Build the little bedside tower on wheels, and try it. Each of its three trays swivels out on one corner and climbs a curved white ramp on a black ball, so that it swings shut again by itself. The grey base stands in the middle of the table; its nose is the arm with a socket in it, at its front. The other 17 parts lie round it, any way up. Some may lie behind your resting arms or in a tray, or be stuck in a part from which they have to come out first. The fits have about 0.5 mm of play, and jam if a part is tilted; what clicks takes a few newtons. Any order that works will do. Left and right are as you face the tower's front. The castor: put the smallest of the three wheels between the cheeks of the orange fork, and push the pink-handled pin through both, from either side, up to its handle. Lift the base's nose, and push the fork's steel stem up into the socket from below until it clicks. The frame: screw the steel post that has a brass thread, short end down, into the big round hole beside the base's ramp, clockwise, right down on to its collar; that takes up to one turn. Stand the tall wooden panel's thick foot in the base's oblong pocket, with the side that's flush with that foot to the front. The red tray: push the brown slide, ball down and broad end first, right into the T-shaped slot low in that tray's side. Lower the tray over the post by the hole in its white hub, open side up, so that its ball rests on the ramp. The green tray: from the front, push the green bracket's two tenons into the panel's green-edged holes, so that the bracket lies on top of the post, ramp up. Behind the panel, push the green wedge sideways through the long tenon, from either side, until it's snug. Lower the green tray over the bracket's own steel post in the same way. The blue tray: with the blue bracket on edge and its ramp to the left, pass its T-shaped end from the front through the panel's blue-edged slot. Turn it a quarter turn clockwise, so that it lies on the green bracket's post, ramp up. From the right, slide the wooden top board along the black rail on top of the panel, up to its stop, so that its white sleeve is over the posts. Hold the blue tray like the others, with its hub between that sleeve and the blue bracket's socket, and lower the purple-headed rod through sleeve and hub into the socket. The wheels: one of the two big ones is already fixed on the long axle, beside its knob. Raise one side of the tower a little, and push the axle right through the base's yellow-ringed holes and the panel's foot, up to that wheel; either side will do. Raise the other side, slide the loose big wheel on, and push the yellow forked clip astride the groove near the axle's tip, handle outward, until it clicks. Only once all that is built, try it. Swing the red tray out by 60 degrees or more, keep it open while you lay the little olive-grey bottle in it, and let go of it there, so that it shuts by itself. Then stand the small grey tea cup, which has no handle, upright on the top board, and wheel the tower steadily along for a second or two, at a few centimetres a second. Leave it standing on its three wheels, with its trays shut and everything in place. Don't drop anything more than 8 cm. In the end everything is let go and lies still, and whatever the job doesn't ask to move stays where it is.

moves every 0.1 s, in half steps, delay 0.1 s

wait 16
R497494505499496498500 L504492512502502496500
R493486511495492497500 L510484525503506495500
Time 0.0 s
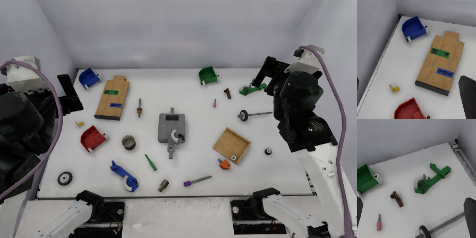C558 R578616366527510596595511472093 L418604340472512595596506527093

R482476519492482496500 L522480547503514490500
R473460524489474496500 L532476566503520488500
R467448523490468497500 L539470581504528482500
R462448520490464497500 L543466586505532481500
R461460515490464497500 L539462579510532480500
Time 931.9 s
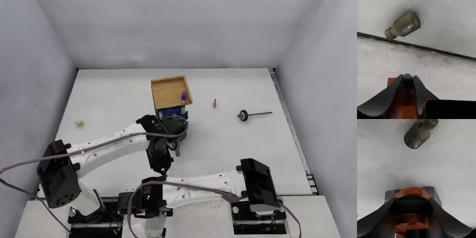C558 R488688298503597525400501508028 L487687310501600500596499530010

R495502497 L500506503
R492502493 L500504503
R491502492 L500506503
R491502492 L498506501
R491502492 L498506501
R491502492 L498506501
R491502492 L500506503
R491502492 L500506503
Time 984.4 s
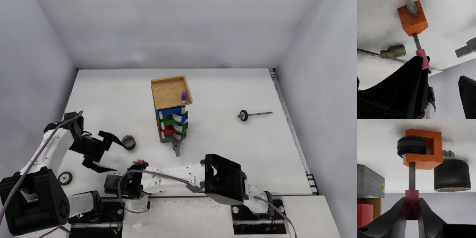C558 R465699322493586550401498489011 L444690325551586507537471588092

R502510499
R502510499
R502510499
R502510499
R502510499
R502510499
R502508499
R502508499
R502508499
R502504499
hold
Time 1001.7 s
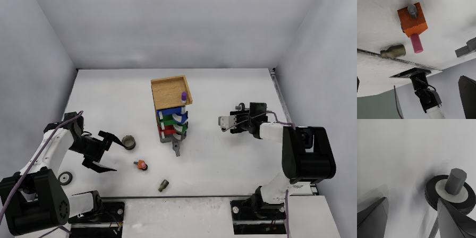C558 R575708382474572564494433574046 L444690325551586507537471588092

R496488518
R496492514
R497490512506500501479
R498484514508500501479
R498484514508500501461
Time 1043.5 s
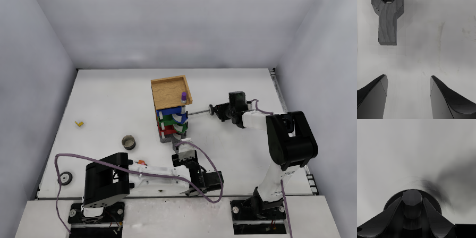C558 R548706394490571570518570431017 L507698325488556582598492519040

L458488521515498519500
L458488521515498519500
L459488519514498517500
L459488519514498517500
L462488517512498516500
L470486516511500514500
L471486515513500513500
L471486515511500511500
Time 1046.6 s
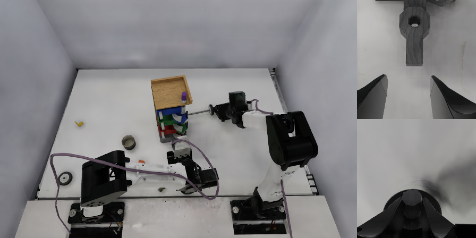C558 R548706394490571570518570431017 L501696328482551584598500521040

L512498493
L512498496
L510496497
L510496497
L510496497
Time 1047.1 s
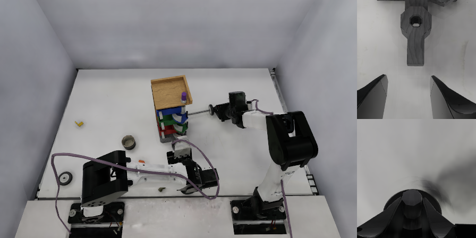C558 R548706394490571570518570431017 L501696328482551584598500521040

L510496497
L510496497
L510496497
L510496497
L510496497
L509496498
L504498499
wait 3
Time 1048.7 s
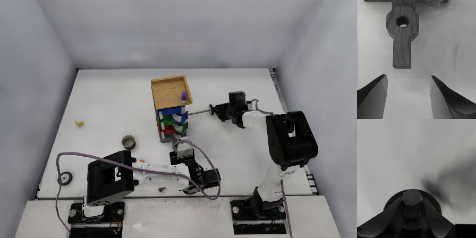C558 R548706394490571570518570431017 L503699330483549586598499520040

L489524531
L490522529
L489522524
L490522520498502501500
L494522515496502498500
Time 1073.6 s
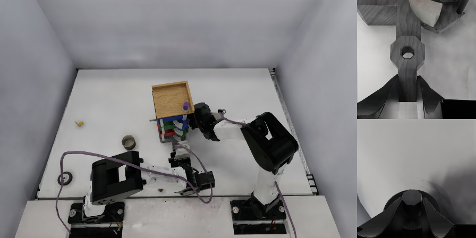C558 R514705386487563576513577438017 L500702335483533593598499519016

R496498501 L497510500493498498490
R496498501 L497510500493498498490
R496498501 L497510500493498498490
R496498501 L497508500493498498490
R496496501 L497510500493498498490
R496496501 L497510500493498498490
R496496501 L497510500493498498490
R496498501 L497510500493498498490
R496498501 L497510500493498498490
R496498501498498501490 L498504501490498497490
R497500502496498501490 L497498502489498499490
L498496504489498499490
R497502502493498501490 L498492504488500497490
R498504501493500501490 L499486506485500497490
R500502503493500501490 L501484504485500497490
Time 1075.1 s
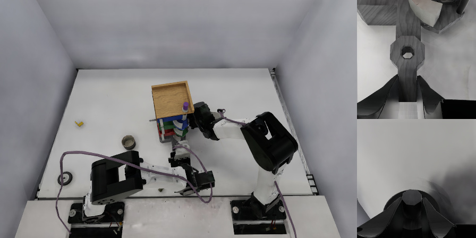C558 R514705386487565575514576437017 L500702335482533593598499519016

R501502502492500499490 L501486504488500497525
R501502502490500500490 L501488502489500499525
R503502500491500502490 L501488502492500499523
R505496503 L507476502
R506488508 L508468501507504502500
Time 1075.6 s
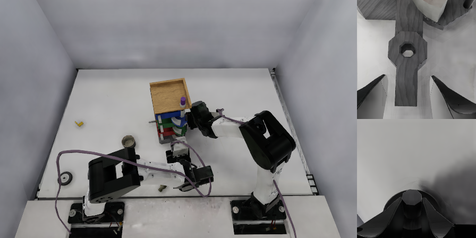C558 R513707386488569572515573433017 L499705336481543588598499521040

R506488508 L508466504508504501500
R506488508 L508464504510504503500
R506488508 L508464504510504503500
R506488508 L508464504510504503500
R506488508 L508464504510504503500
R506488508 L508464504510504503500
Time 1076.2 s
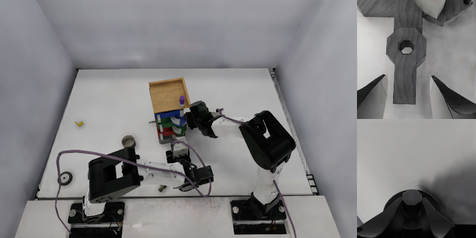C558 R513707386488569571515572432016 L499705335481544588598499521040

R506488508 L508464504510504503500
R506488508 L508464504510504503500
R506488508 L508464504510504503500
R506488508 L509464505510504503500
R505488506 L509466505508504501500
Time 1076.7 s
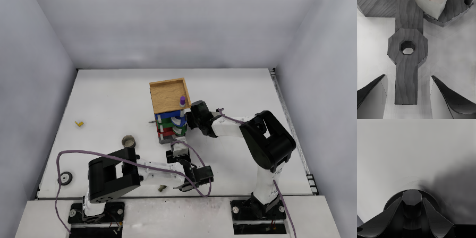C558 R513707386487570571515572432016 L499705335481544588598499521040

R505490506 L511466507509504498500
R505488506 L512466506510504497500
R505490506 L514466504509502495500
R505490506 L512466506509502495500
R505488506 L511466507509502495500
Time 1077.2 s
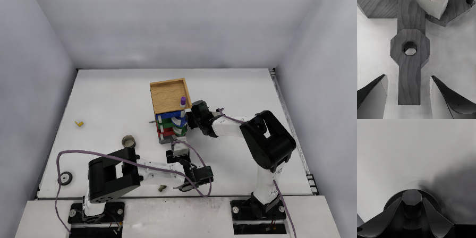C558 R513707386486570570515571432016 L498705335481544588598503520040

R505490506 L527442486515504490500
R505490506 L541418465522506485500
R505490506 L534404443514508489505
R505490506 L521402430507508492505
R505490506 L478416453497504505519
R505490506 L451426477491502515516
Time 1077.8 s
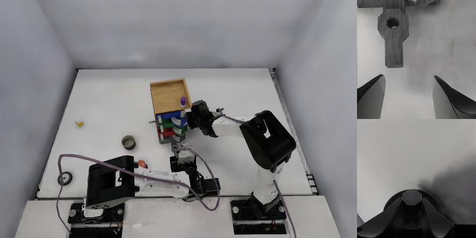C558 R513707386486570570515571432017 L504696326487541590599500514047

R505490506 L434438494486502521511
R505490506 L431446496481504525500
R505490506 L417442492475512533516
R505490506 L404436484469518538516
R505490506 L396430475463524540521
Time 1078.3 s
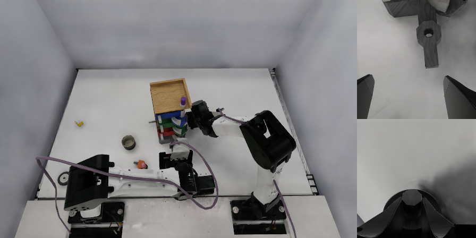C558 R513707386486570570515571432017 L494685324485547587599512511070

R505490506 L395428471460528539511
R504490505 L397442467460530539507
R502492503 L399456465461532541500
R501492504 L415472470467528536500
R501492504 L415478470468530533500
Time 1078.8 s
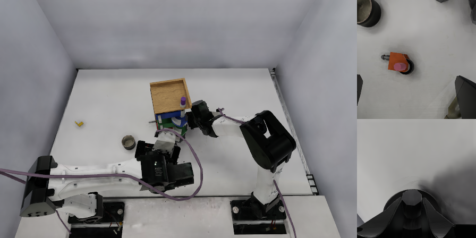C558 R513707386486570570515571432016 L477671320488561578595529492086

R501492504 L412480470468532530500
R501492504 L426484474473526524500
R501490504 L424488484471524525500
R501490504 L421496494469520532500
R501492504 L413514513464512538500
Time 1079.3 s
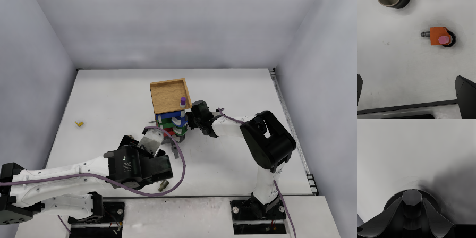C558 R513707385486570570515571432016 L463667317489571570588539474086

R501492504 L412522524461506541500
R501492504 L415532531459502538500
R501492504 L422534534456502535500
R501492504 L447532524464504526500
R501492504 L452534523464504519500
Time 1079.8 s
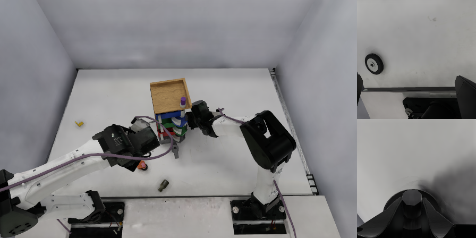C558 R513707385487570570515571431016 L445670323468580551579552468086

R501492504 L450534524461504513500
R501492504 L451532526466500509500
R501492504 L446534525464500506500
R500492503 L445538521463502501500
R498492504 L444536519464502500500
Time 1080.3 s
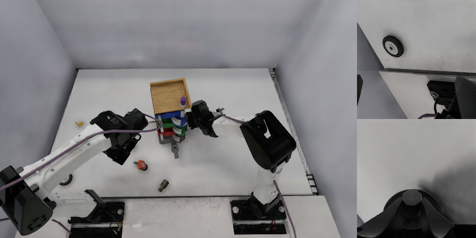C558 R513707385487570570515571431016 L432675327457585531576552461086

R499492506 L441538516463502496500
R501492504 L439538513464504490500
R501492504 L437540511466502489500
R499492506 L434540504466502483500
R499492506 L436542502467504480500
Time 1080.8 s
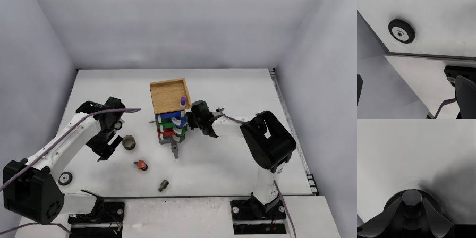C558 R513707385487570570515571431016 L417680328456589507579543455086

R499492506 L432544498467504478500
R498492504 L433546492472504474500
R498492504 L433546486475504471500
R499492506 L434546484478504469500
R499492506 L455536492485508474500
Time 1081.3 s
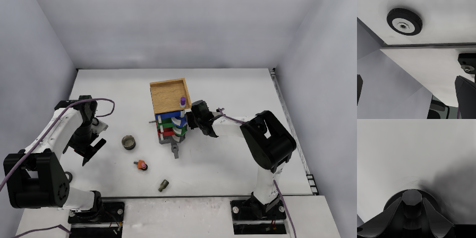C558 R513707385487570570515571431016 L401686324466593485586524454086

R499492506 L460542488489508473500
R499492506 L465542484493508472500
R499492506 L461544480493504472500
R499492506 L465540484496504475500
R498492504 L478534495497506480500
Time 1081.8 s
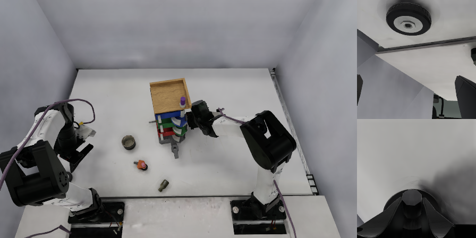C558 R513707385487570570515571431016 L391692319478595476589509455086

R499492506 L490534500500506484500
R499492506 L497534502503506488500
R499492506 L501536502505504491500
R498492504 L500532503504502492500
R499492506 L499530506505502493500
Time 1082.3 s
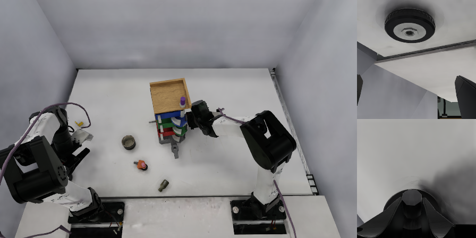C558 R513707385487570570515571431016 L388697317483595474588503453086

R499492506 L499530506505502493500
R499492506 L501530504505502493500
R498492504 L501526504505500493500
R499492506 L502520506505500493500
R499494506 L503516508505500493500
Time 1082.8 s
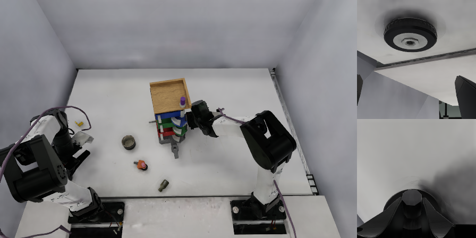C558 R513707385487570570515571431016 L387700316484595474588502453086

R499492506 L505514506503500495500
R499492506 L507512505503500495500
R499492506 L505512503503500495500
R499494506 L505512503503500495500
R498494504 L505510503503500495500
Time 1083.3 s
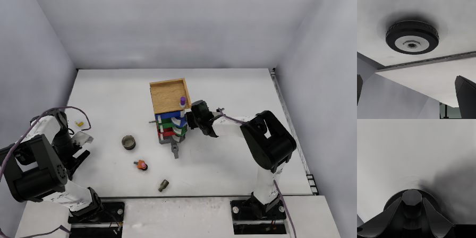C558 R513707385487570570515571431016 L387701316483595475588503453086

R499492506 L507510505503500495500
R499492506 L507510505503500495500
R499492506 L507510505503500495500
R499494506 L507510505503500495500
R499494506 L505510503503500495500
R499492506 L505508503503500495500
R498494504 L504506502
R498494504 L502504503
R499494506 L501504502
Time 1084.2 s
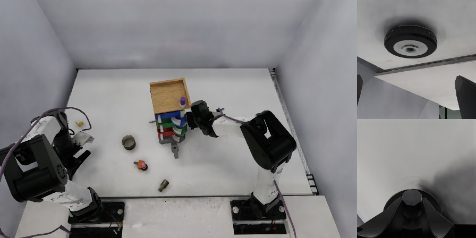C558 R513707385487570570515571431016 L388701317485596476588502453086

R499494506
R499492506
R499494506
R499494506
R499494506
R499494506
R499494506
R499492506 L502518499500500497500
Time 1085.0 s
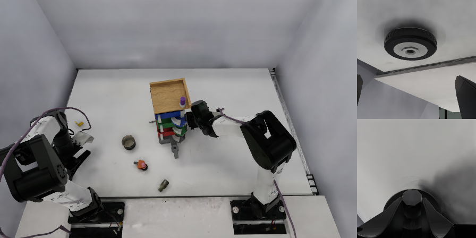C558 R513707385487570570515571431016 L388702317486596477588502453086

R499494506 L500534497501500494500
R499494506 L500532497
R499494506 L497532500
R498494504 L494526505
R499494506 L494526505
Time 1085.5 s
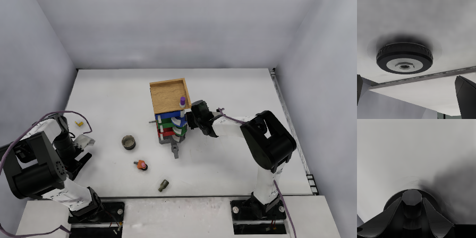C558 R513707385487570570515571431017 L388707315489596475588498453086

R498494504 L494524502
R499494506 L494520502
R498494504 L494518502
R499494506 L494514502
R499494506 L496514501
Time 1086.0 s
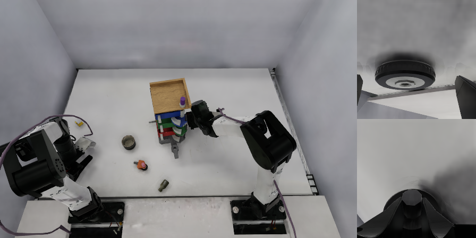C558 R513707385487570570515571431017 L387711315489596476588499453086

R499494506 L496514501
R498494504 L497510502
R498494504 L497506502
R498494504 L497500502
R499494506 L497496502
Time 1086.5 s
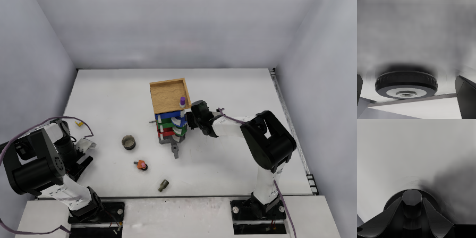C558 R513707385487570570515571431017 L387714315489597476588499453086

R499494506 L496496501
R499494506 L498496501
R498494504 L498496501
R498494504 L498496501
R498494504 L498496501
R499494506 L498496501
R499494506 L498496501
R499494506 L498496501
R499494506 L498496501
R498494504 L498496501
R499494506 L498496501
R498494504 L498496501
R499494506 L498496501
R498494504 L498496501501500502478
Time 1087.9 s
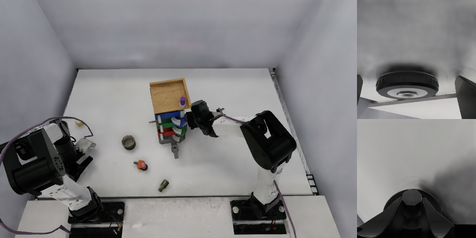C558 R513707385487570570515571431017 L387714315489597477588499453086

R499494506 L498496501501500502478
R499494506 L498498501501500502485
R499494506
R498494504
R498494504
R498494504
R501494504 L500498503501500502460
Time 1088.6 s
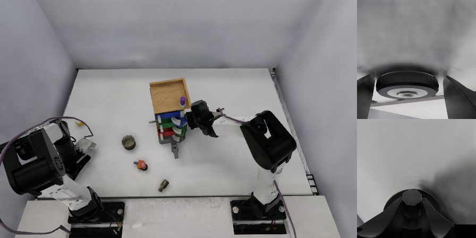C558 R513707385487570570515571431017 L387714315489597477588499453064

R501494504 L500498503501500502460
R501494504 L500498503501500502460
R498494504 L500498503501500502460
R498494504 L500498503501500502460
R498494504 L496468511505500506490
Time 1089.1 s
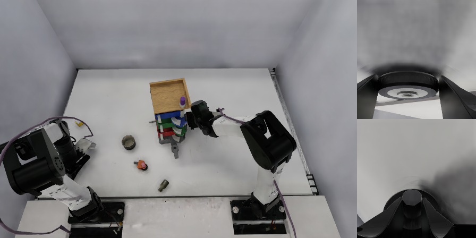C558 R513707385487570570515571431017 L387714315489597477588499453056

R501494504 L489436519507500512490
R501494504 L491422517506500511490
R499494506 L493420511502500509490
R498494504 L499432496
R498494504 L505440483490500500490
